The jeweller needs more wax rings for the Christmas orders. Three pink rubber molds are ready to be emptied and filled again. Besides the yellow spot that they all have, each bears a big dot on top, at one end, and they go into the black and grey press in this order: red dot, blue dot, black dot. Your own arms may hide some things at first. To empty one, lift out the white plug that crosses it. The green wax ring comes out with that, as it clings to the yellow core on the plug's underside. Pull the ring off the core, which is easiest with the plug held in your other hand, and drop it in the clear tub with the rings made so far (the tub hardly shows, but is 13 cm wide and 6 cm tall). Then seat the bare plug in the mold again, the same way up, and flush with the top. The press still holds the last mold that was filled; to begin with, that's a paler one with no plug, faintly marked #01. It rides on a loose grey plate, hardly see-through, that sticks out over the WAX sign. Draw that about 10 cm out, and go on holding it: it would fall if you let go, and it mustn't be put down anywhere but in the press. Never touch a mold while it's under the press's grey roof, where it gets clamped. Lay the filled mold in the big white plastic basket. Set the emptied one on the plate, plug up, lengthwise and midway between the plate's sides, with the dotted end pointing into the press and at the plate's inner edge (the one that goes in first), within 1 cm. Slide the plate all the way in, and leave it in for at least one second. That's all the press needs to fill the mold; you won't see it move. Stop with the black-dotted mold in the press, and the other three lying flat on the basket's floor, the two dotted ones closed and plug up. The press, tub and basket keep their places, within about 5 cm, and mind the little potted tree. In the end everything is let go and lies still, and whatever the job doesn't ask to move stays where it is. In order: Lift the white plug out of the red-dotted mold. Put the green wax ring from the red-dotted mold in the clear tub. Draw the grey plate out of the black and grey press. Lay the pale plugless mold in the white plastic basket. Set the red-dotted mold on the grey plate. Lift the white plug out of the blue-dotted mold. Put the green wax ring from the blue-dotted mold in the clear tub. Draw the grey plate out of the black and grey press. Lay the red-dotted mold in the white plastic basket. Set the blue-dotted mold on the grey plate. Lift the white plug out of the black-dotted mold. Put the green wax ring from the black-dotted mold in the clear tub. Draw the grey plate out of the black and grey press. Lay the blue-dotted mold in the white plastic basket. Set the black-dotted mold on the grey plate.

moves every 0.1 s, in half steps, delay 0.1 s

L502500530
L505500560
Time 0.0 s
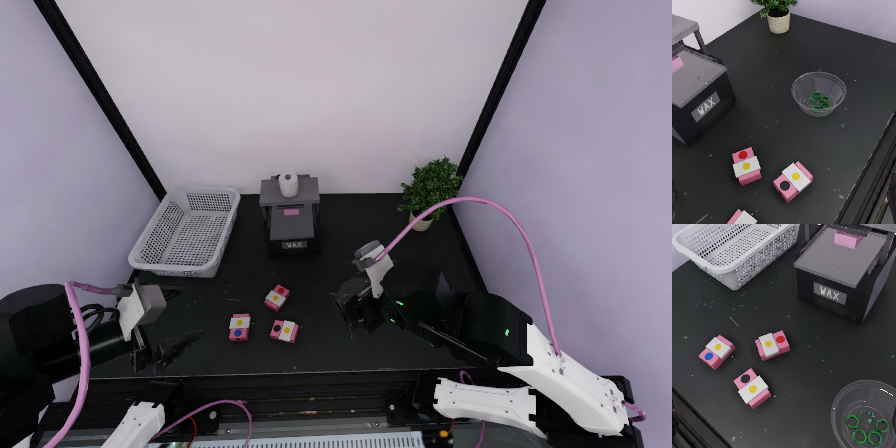C549 R514625321441552562576510564092 L445622307570541558561507421091

L507502587498500502500
L512518599494496508500
L515532595489492511500
L517540583487488515500
L514548577487482517500
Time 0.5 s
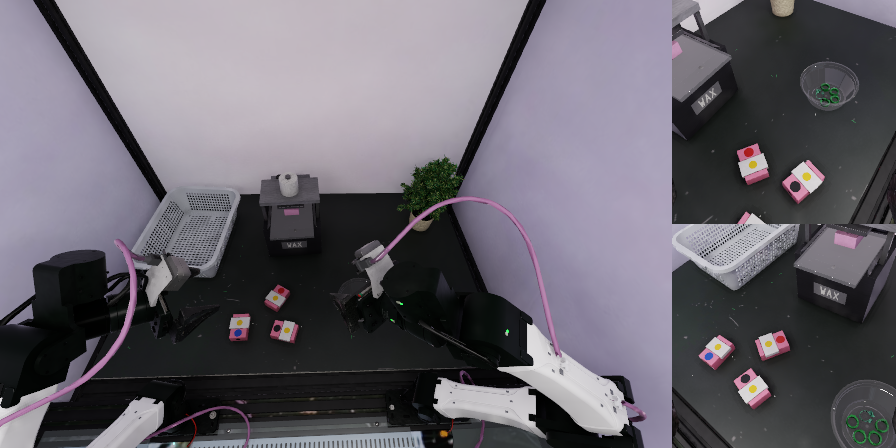C549 R514625321441552562576510564092 L447627321568551553561502421091

L510556577485478517500
L510564573485478517500
L510568567483478517500
L512568563485480517500
L515568559485480517500
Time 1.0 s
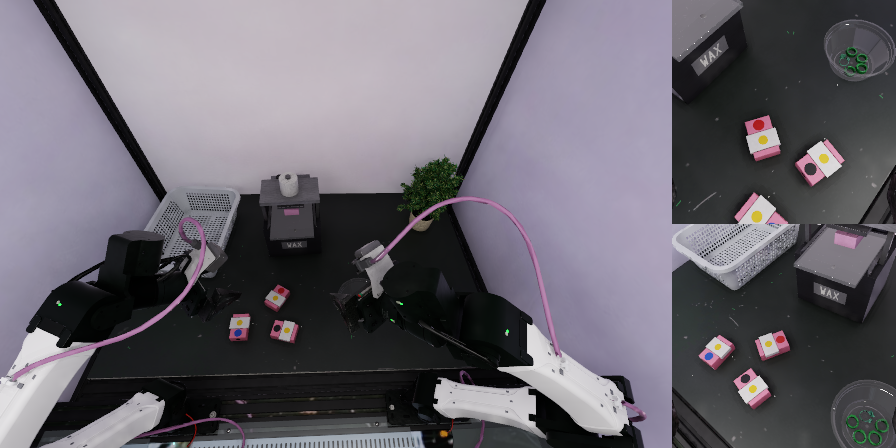C549 R514625321441552562576510564092 L451642333555568549568498426091

L515570555485480517489
L517568553485480517489
L517570551485482515492
L519574549485482515500
L519576547485482515500
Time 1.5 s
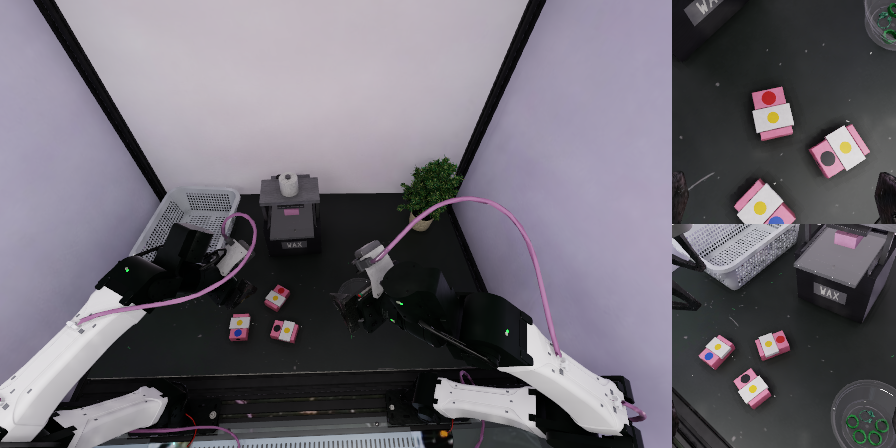C549 R514625321441552562576510564092 L454658342540581542574497433081

L520576543485482515500
L520576541483482517500
L520580539483482517500
L520578537483482517500
L522574535485484515500
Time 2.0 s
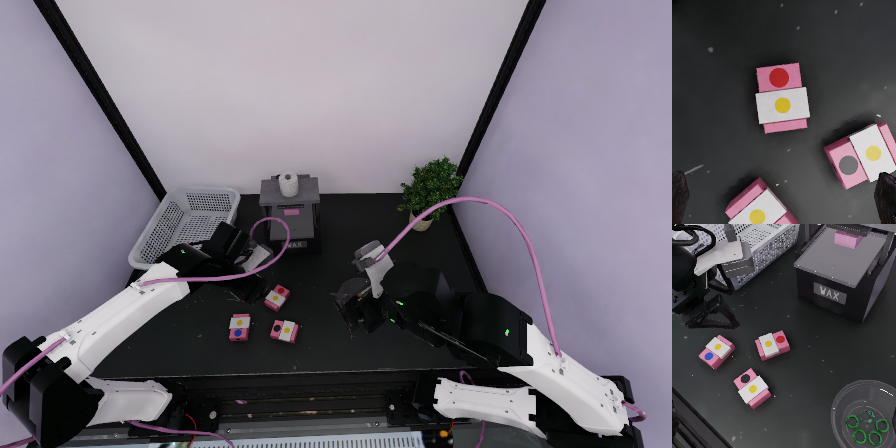C549 R514625321441552562576510564092 L457676348525592530580497440080

L522570535485484515500
L522560535489484513500
L520534531496488508500
L517524525500490504500
L513518519502492502500
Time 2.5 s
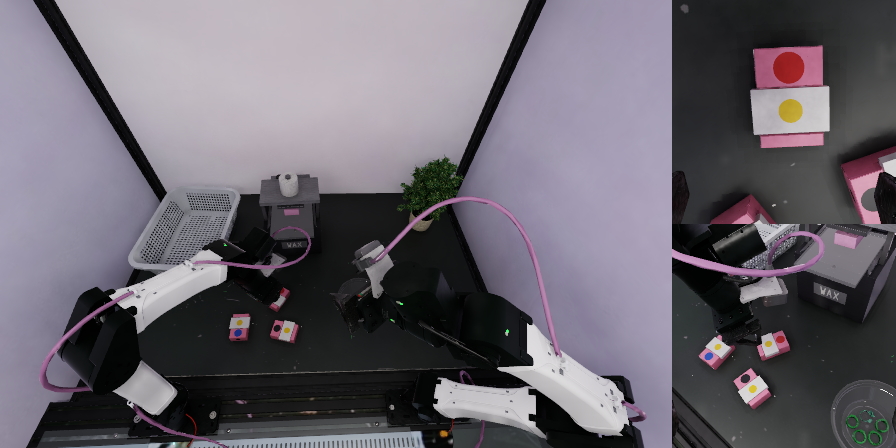C549 R514625321441552562576510564092 L459691351513597519584499447080

L515518519502492502500
L515520515500494502500
L513516513
L511510513502496500500
L511506513
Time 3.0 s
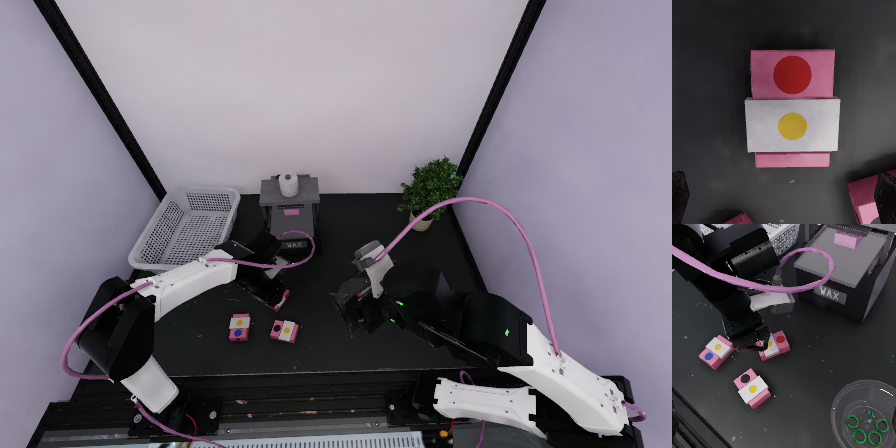C549 R514625321441552562576510564092 L460696353511598516586499449080

L509508511502496500500
L510510509
L510510509502498502500
L508504506
L508500504
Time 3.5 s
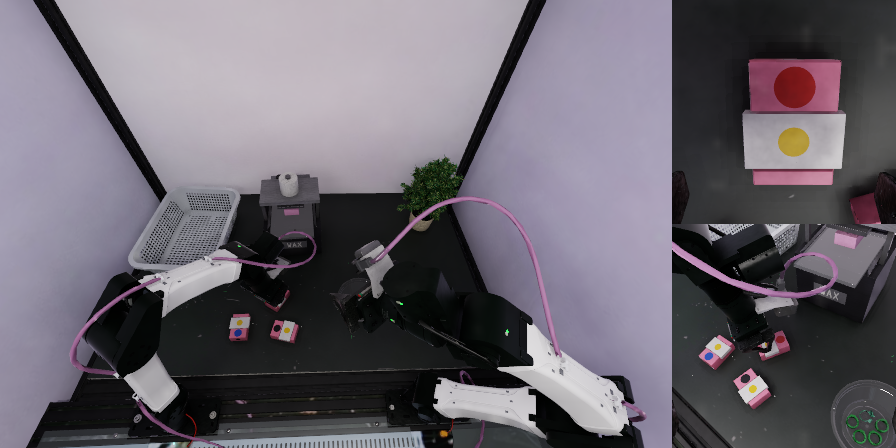C549 R514625321441552562576510564092 L461700353510598515587499450080

L508494504
L506492504
L506492504
L506492504
L506492504
L506492504
L506492504
L506492504
L506492504
L504494504
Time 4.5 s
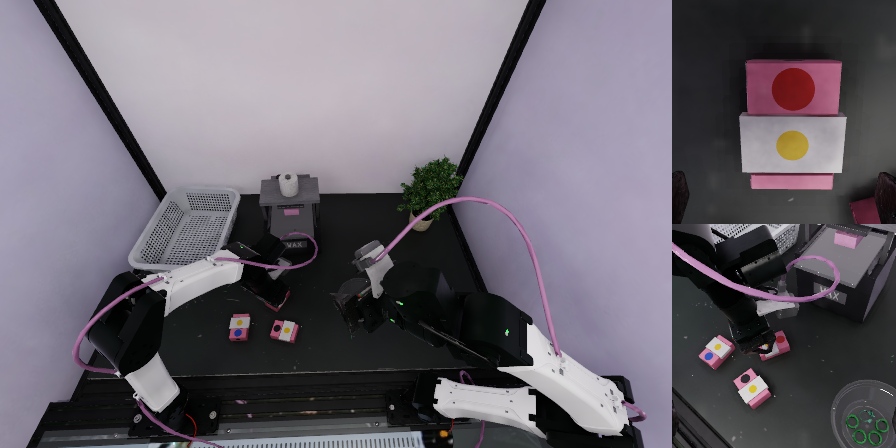C549 R514625321441552562576510564092 L461700353509598516587500450080

L504494504
L502496502
L502496502
L502496502
L502496502
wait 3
L502516496498500500500
L502532492498502502500
L502536492
L499546488494502504500
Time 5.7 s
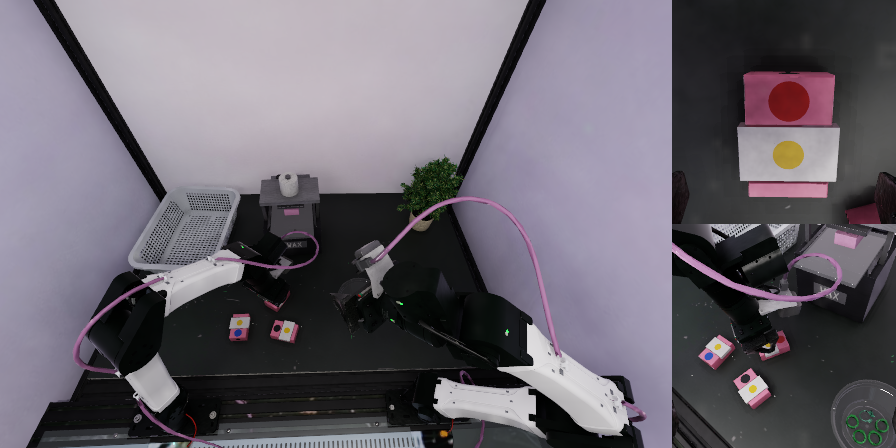C549 R514625321441552562576510564092 L463700355510598518587500450080

L493550486494500504500
L491544485494500504500
L491542485494500504500
L491538487494500504500
L491540487494500504500
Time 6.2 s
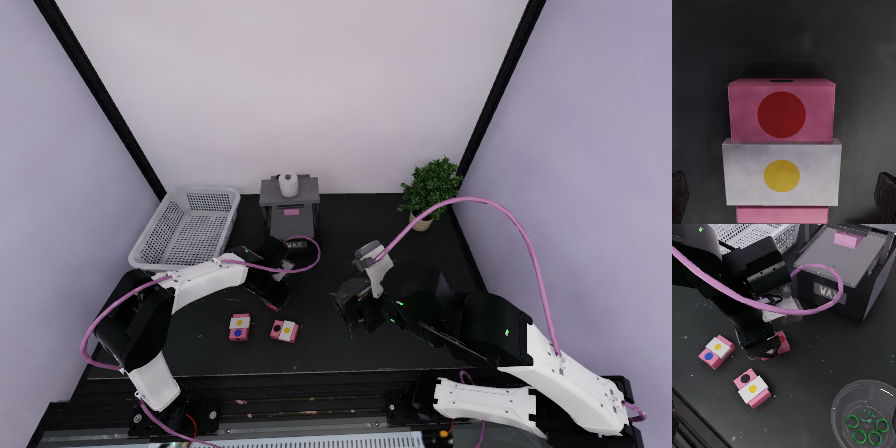C549 R514625321441552562576510564092 L463704355510598518586500450080

L489538483494500504500
L489532483494500504500
L489526483494500504500
L493518490496500502500
L496512494498500502500
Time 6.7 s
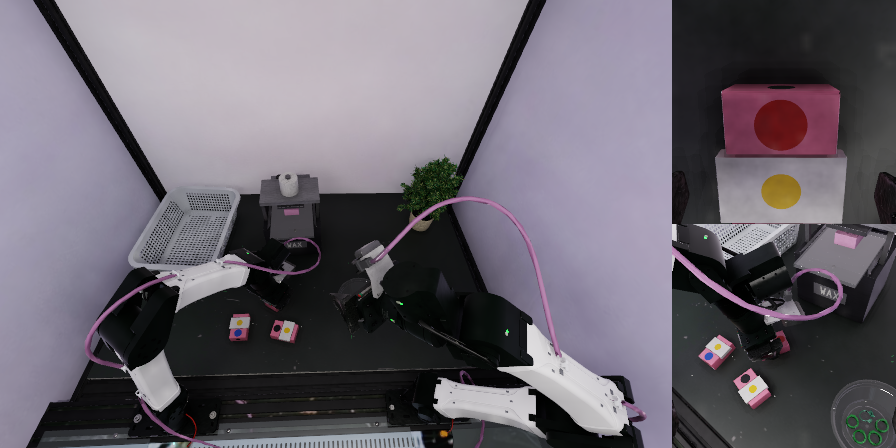C549 R514625321441552562576510564092 L463706355510598518586500450080

L494512494
L494514492
L494514492
L494514492
L494514492
L492514492
L492514492
L492512492
L492510492
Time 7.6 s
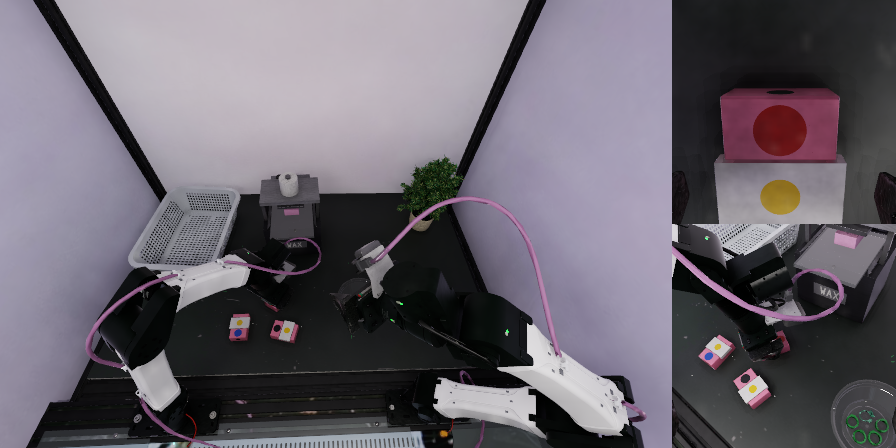C549 R514625321441552562576510564092 L463706355510598518586500450080

L493510490
L494510492
L494510492
L494510492
L494508492
L494508492
L494508492
L494508492
L494508492
L494508494
L496506496
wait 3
L498502500498500500492
L500500500500500500492
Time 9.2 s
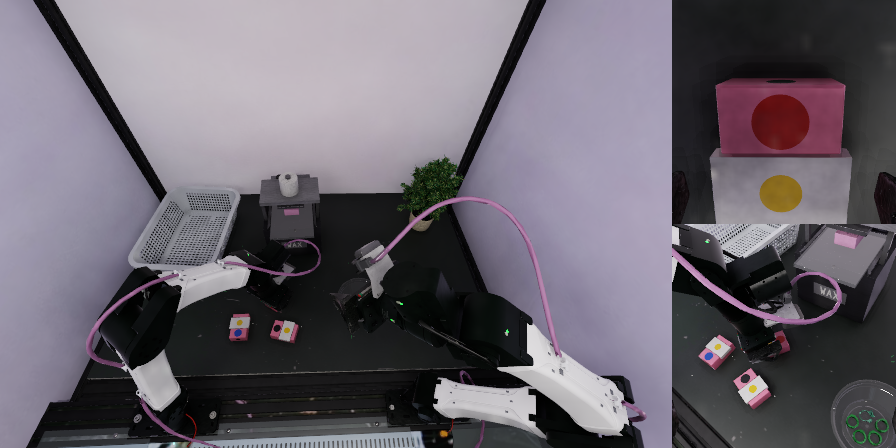C549 R514625321441552562576510564092 L463707354509598517586500450078

L500500500500500500484
L500498500500500500484
L500498500500500500484
L500498500500500500484
L500498500500500500484
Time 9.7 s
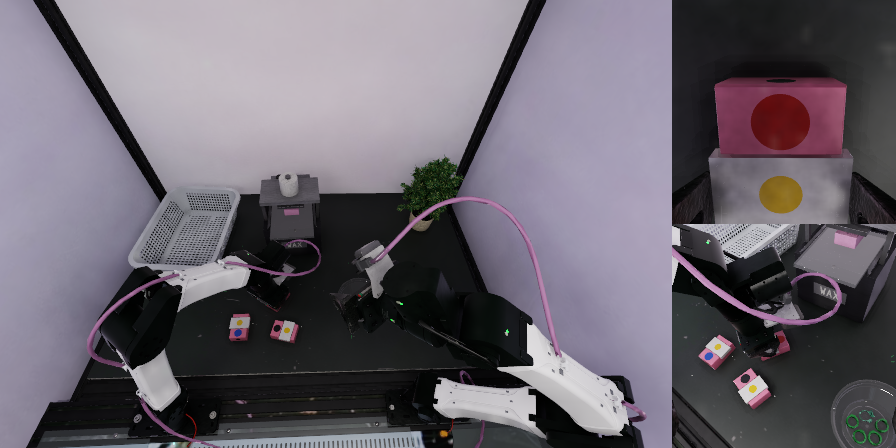C549 R514625321441552562576510564092 L463708354509598517586500450053

L500498500500500500484
L500498500500500500484
L500498500500500500492
L500498500500500500492
R488516505498490506500 L500486500500500500492
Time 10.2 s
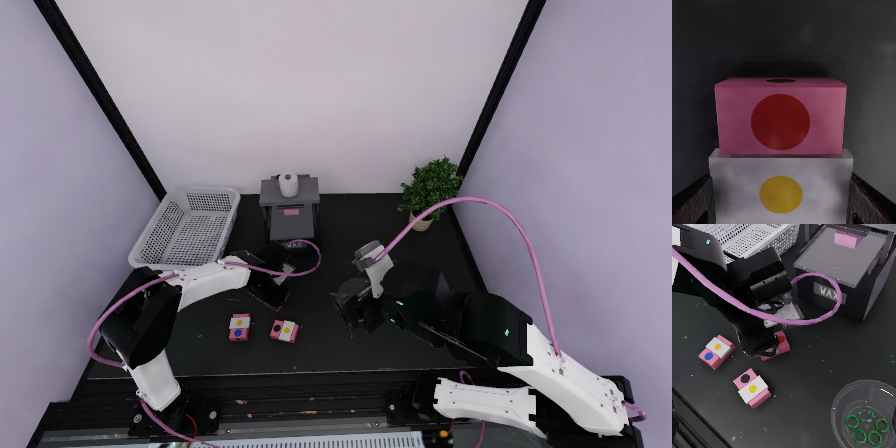C549 R514625321441552562576510564092 L463708354509598517586500450053

R473534511497482514500 L500472500
R463544514495470522500 L500448500
R451532509498460530500 L500424500500500498490
R444510505502452538500 L504408502509506480490
R436502500504448542500 L504398498516510465490
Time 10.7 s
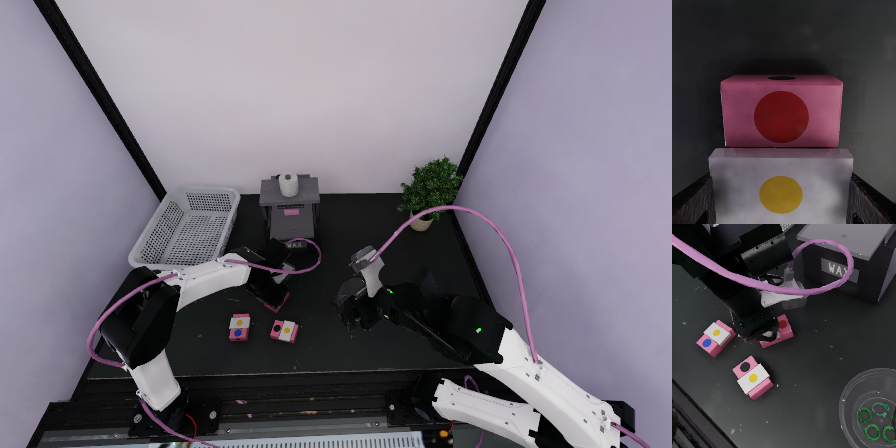C549 R512639326435555553571520567092 L463703354508599515586500450053

R434502498506446542500 L501398488519514453490
R436502496506444542500 L499406480519518447490
R440500497508444542492 L503420476519520443490
R444500499508446542492 L510426470521524441490
R446502499510446543484 L516426469523526439490
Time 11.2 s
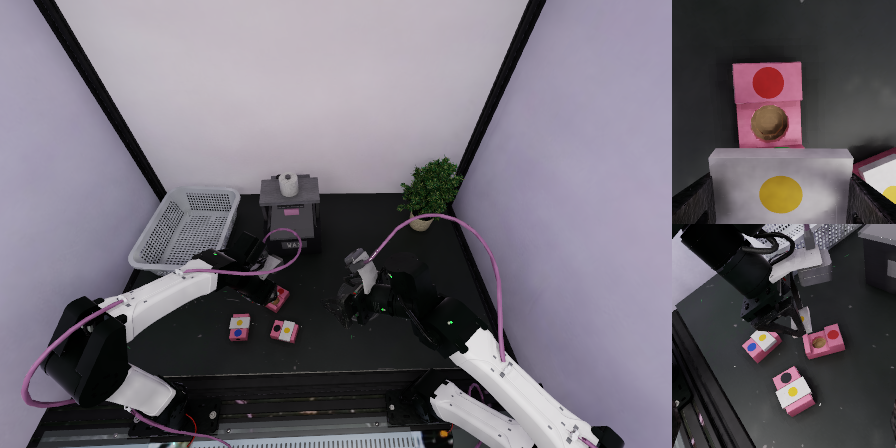C549 R504648329414541532547537580084 L460689348537590523581481444053

R450506499510446541484 L520420469525526439490
R454504499510446541484 L526416469528526437490
R456500502512448543484 L528416466530526438490
R458500500512448543484 L528416462530526438490
R460498498512450543484 L530416460530528436490
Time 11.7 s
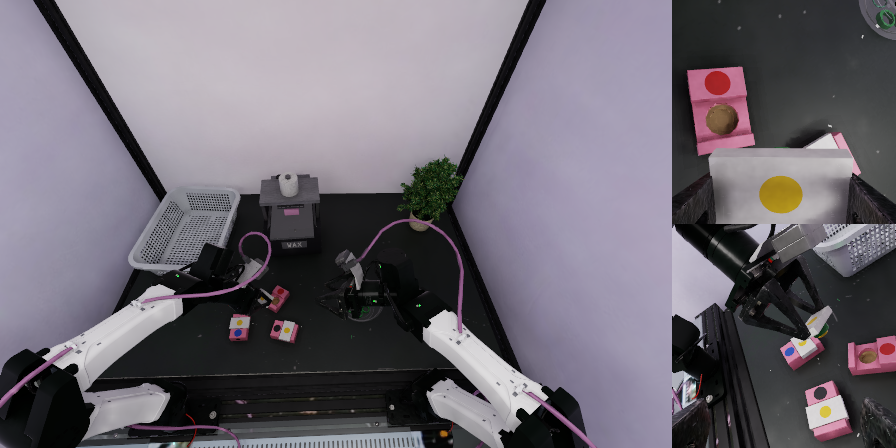C549 R497658332405528510523548585057 L460681341562574527569466436053

R460494496512450543484 L534412462530528436490
R460494496512452543486 L536412462530528436490
R458490492510454543491 L538410462530526438490
R459484488510458539500 L536412466527524441490
R467472480512464535500 L530420474525520449490
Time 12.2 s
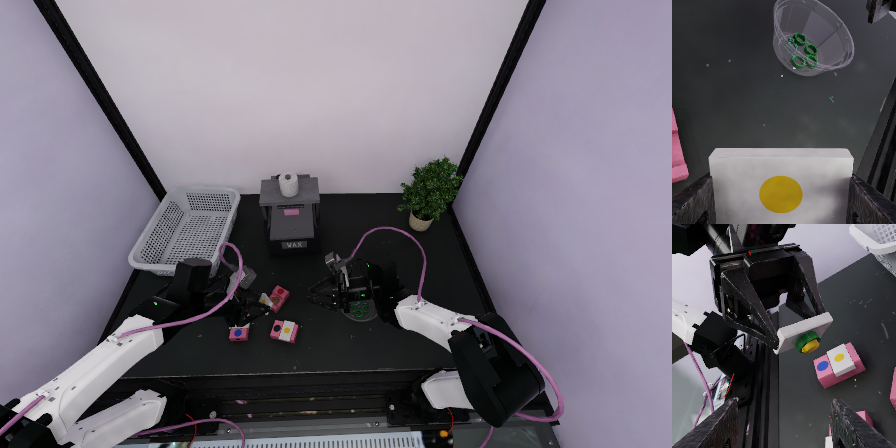C549 R489666336401509489495554584039 L464672333584547527549455425053

R470462472515470527500 L523426481522518457490
R474458470515476523500 L517436487520514465490
R475464475513482517500 L511442489518512471490
R477472483511486513500 L509448488515512475490
R477476487507490510500 L507452488515510477490
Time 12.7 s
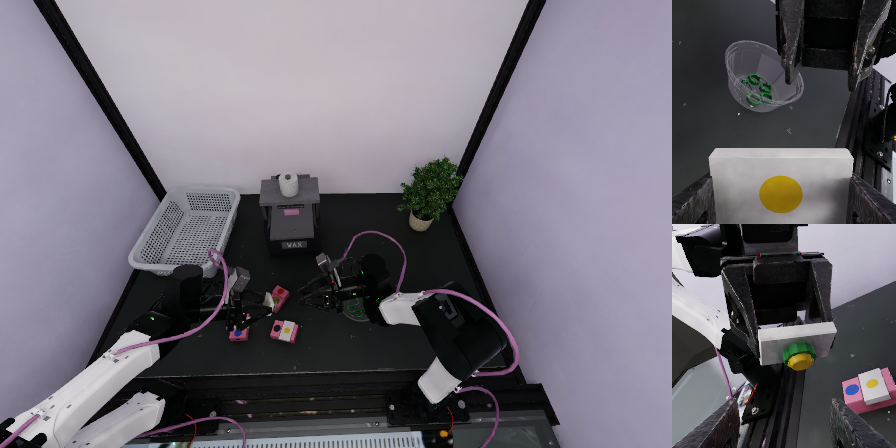C549 R484665332403499477480550584039 L467666331592531525537452420053

R476476491508490508500 L505456488515510479490
R474476493508492508500 L505460488515510479490
R476478497508492508500 L505460488515510481490
R482480499506494508500 L502464492513508485490
R488482501506496506500 L500468492513506489490
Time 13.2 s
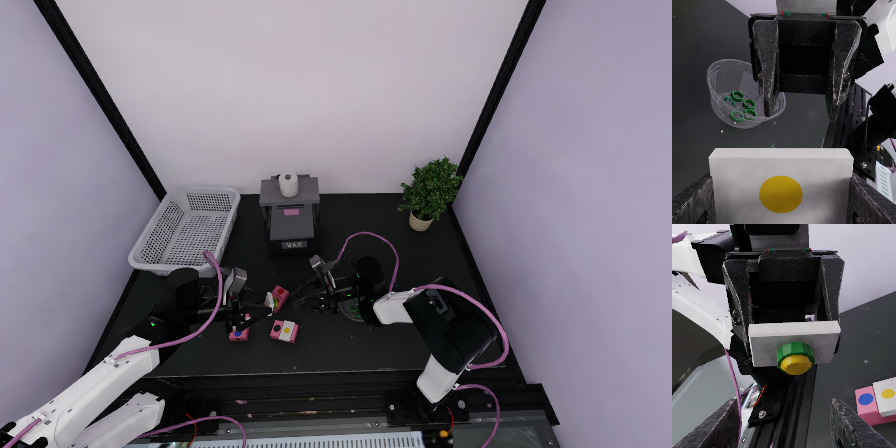C549 R481664331404497473475549583039 L468663329595523523532451419053

R492480502506498506500 L498472494513506491490
R492478500508498504500 L498476494510506493490
R492478500506498504500 L498478494510506493490
R492480500506498504500 L498480496508504494490
R492480500506498504500 L498480496508504494490
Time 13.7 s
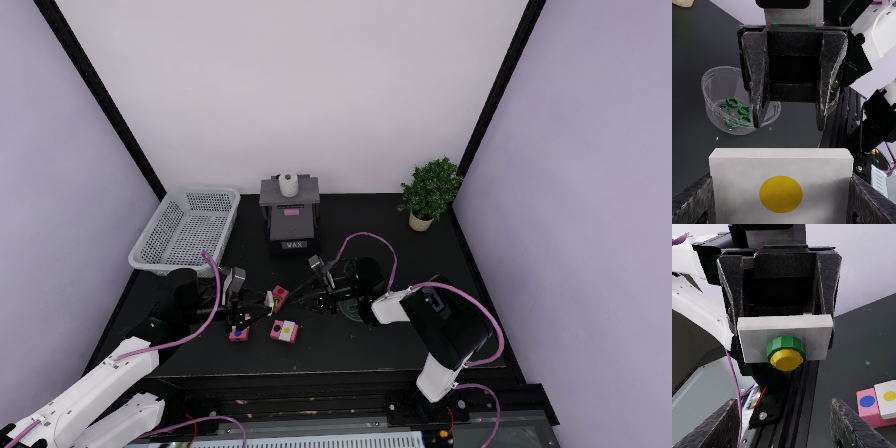C549 R481664331404496473475549583039 L468662329595521523530452418053

R492480502506498504500 L498482496508504494490
R494480502506498504500 L498482496508504494490
R494480502506498504500 L498482496510504495490
R494480502506498504500 L498482496510504495490
R494480502506498504500 L498482496510504495490
R492480502506498504500 L498482496510504495490
R494482500506498504500 L498482496510504495490
R496488498 L498484496508504494490
R498492498 L498486496506504496490
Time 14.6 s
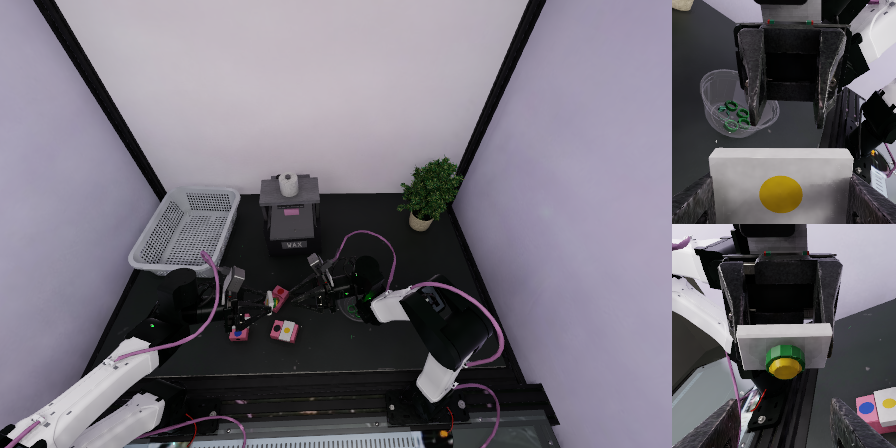C549 R480663331404496473474548584039 L469661329595520523530453417053

R498492498 L496488496506504496490
R498492498 L496488498506504496490
R498492498 L498488498506504496490
R498492498 L498488498506504496490
R498492498 L498488496506502496490
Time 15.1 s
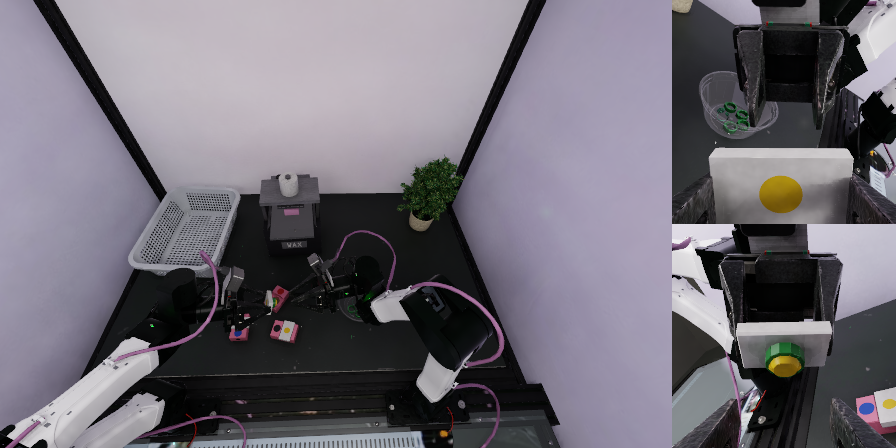C549 R480662331404496473474548584039 L468661329596520522529453417053

R498492498 L498488496506502496490
R498494498 L498490498506502498490
R500496498 L498490498506502498490
L498490498504502498490
L498490498
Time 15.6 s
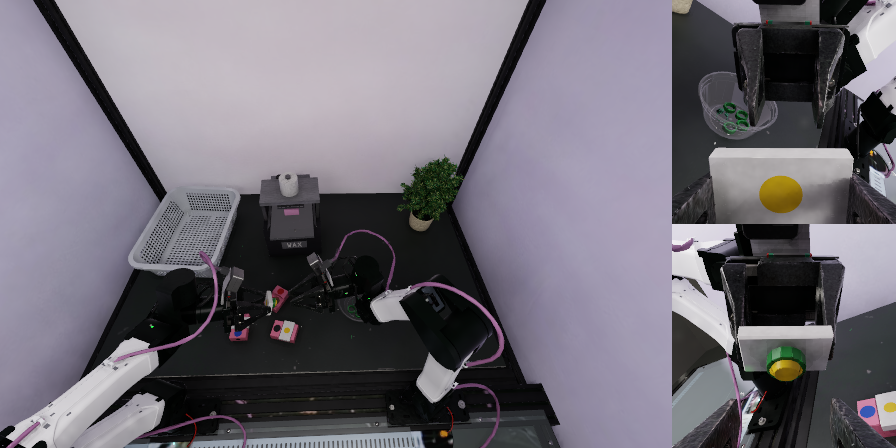C549 R480662331404495472473547584039 L468661329596519522529453417053

L500490498
L498490498
R488496495 L498490498504502498490
R476496491 L498490498504502498490
R467494488 L498490498504502498490
R466496494 L500490498504502498490
R476502503 L500490498
R480506507498506498500 L500490498
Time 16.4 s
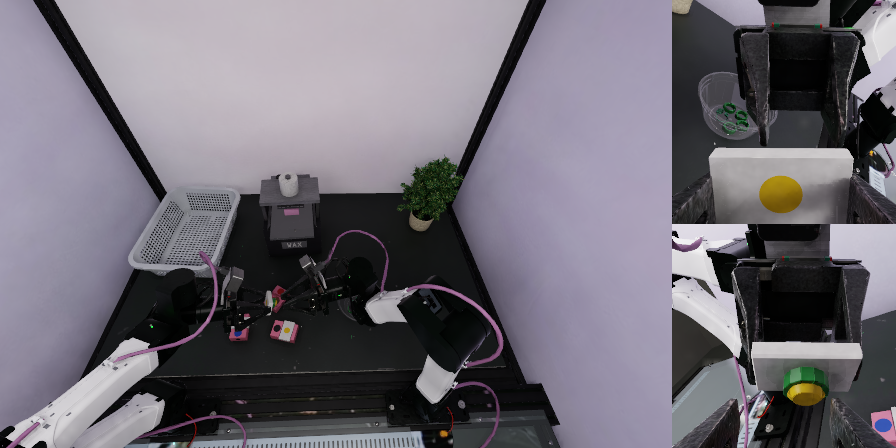C549 R475660328405494469470546584039 L468661329596519522529453417053

R482508507498506496500 L500492500
R480508505498506496500 L500492500
R480510505498506496500 L500492500
R480512505500506498500 L500492500
R480510505 L500492500
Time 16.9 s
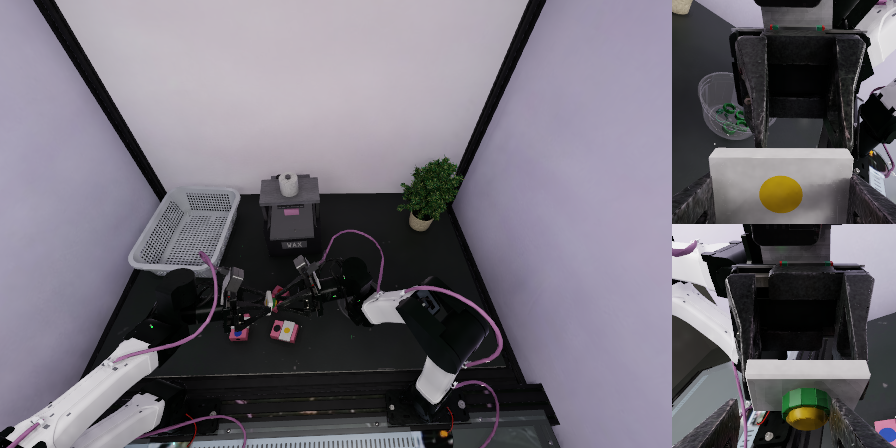C549 R472659327405494470471547584039 L468661329596519522529453417053

R484510507 L500492500
R486512507 L500492500
R488512505 L502492498
R490512503 L502492498
R492512504 L502492498
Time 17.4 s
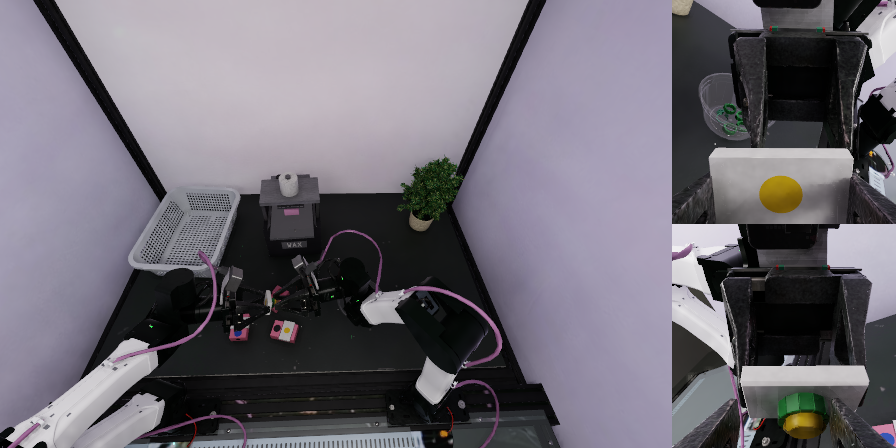C549 R471659327404494472472546584039 L468661329596519522529453417053

R492514504 L502494498
R494514506 L502494500
R494514506 L502494500
R496514506 L502494500
R496516506 L502494500
R496514506 L502494500
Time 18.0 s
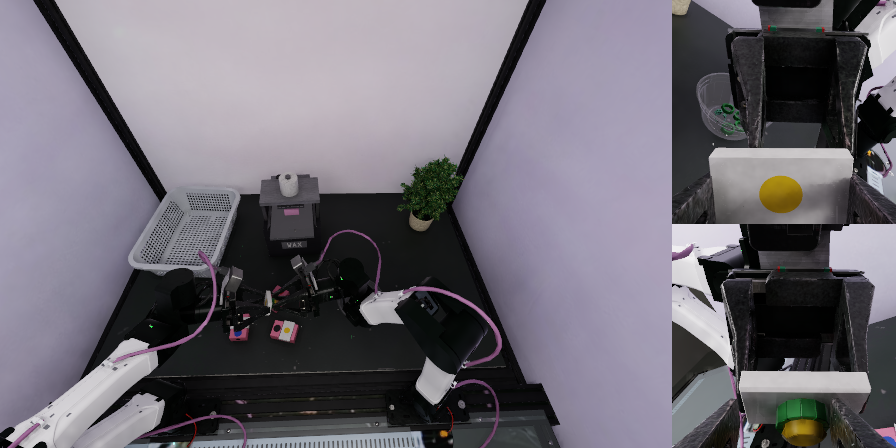C549 R471659327404494471472545585039 L468660329596519522528453416053

R496514506 L502494502
R496514506 L500494502
R496514506 L500494502
R498514506 L500494502
R492516506496502496500 L500494502
R490516505 L500494502
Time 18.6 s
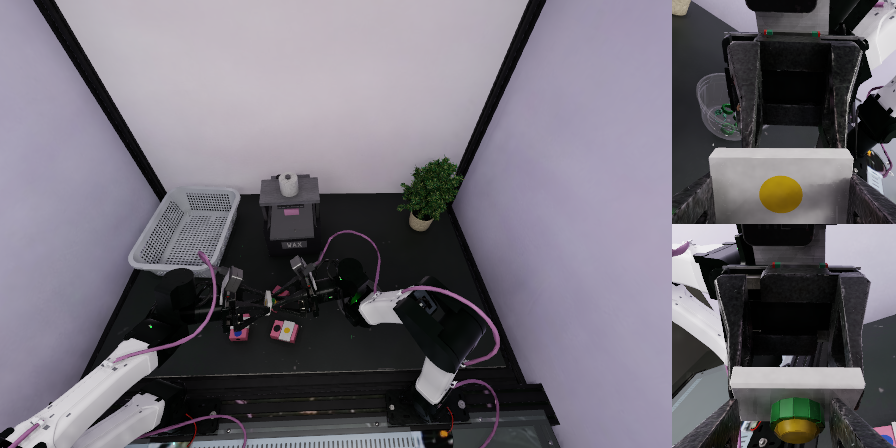C549 R470660327404495472473546584039 L468660329596518522528453416053

R488512503 L502496502
R490510503 L502496500
R492504502 L502496502
R496496498 L500496502
R500492498 L500496504
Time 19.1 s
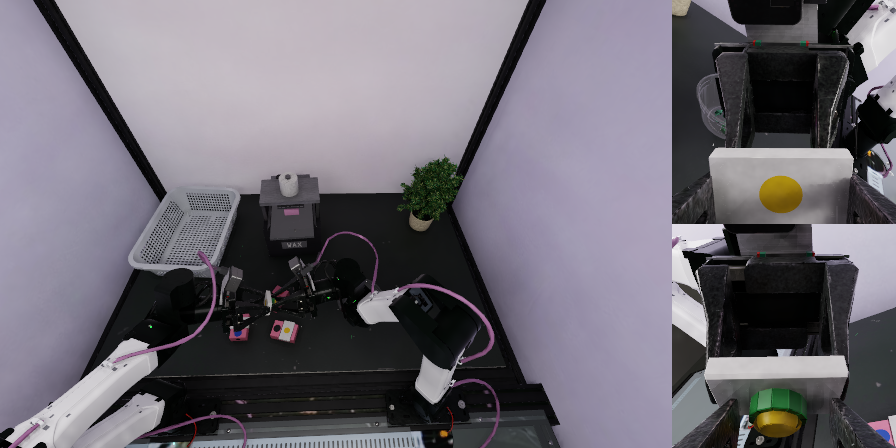C549 R469662328404496472473547584039 L468660329596518522528453416053

R500492498 L500496502
R500492498 L500496502
R500492496 L500496502
R500490496 L502496502
R500490498 L502496502
R500490498 L502496502
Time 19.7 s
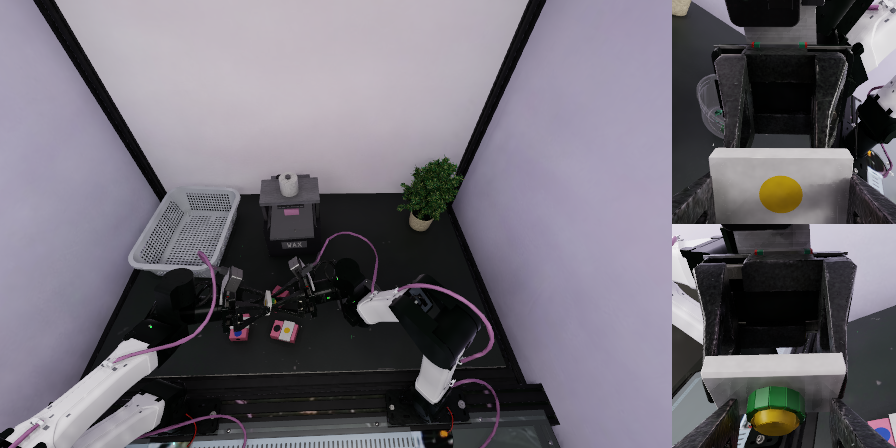C549 R469663328404496472474549583039 L468660329596518522528453416053

R500490498 L500496502
R500488498 L500496502
R500488498 L500496502
R500488498 L502496502
R502488496 L502496502
R502488498 L500496502
R502488498 L500496504
R502490498 L500496502
R500490498 L502496502
R500490496504500502495 L500496502502500500505
R502490496504500502495 L500496502
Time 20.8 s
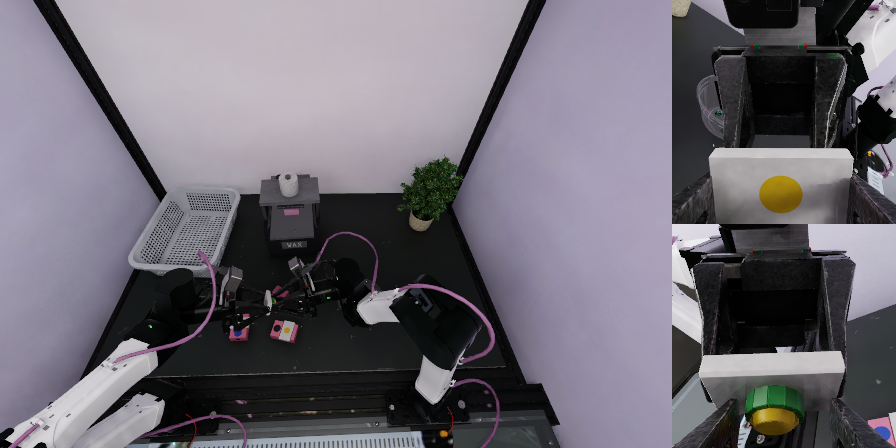C549 R469663328404496472474548584038 L468660329596518522528453416053

R502490498504500502490
R502490498504500502490 L502496502
R502490498502500502490
R502490498502500502490
R502492500502500502490
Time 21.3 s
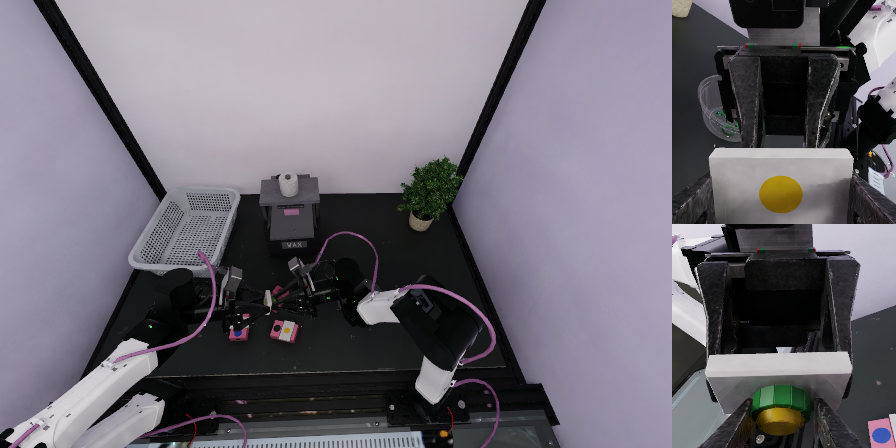C549 R469662328404496472474548584022 L468660329596518523529453416053

R502492500502500502490
R502492500502500502490
R502492500502500502495
R502492500502500502495
R510496501502500502495
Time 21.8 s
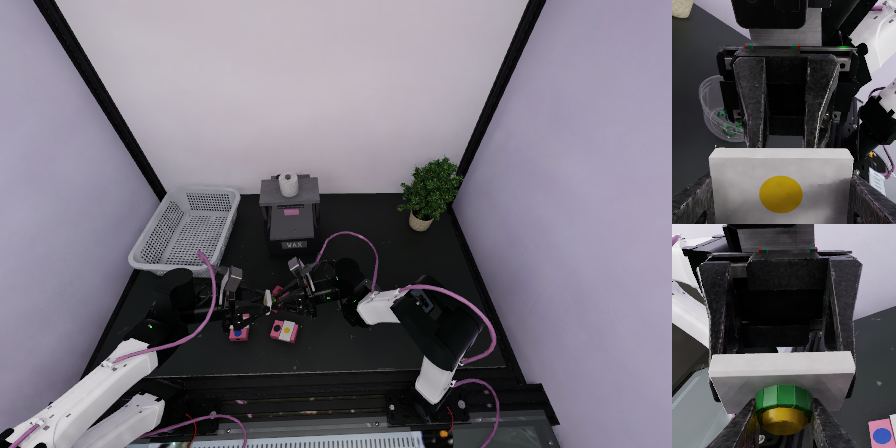C549 R469662328404496472474547584022 L468660329596518523529454416053

R520500503502500502505
R528504504
R536510502
R552520503494506492500 L478508507495496512500
R566528504489514483500 L457516514491492524500
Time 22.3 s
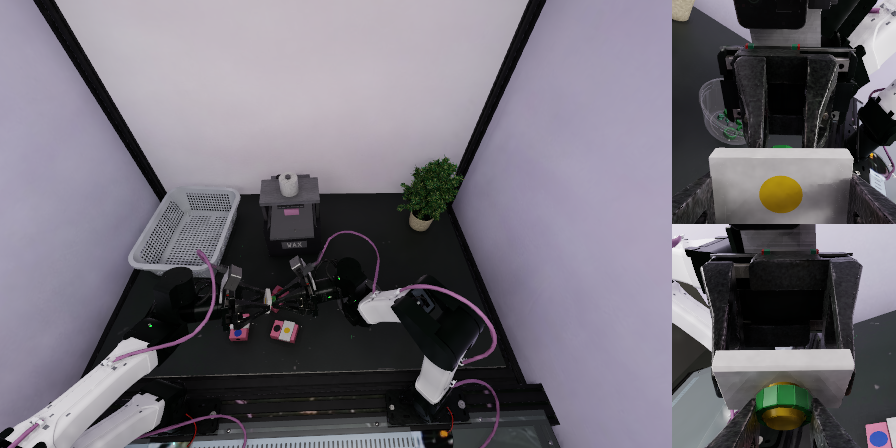C549 R471662328404496472474546585022 L468659329596518522528455415053

R572534508483524473500 L454532525486488537500
R570540510480528467500 L460554532477484547500
R565558514472532460500 L474582531469484554500
R565576520467536454500 L478594533467480558500
R567590524461538450500 L482592533471478560500
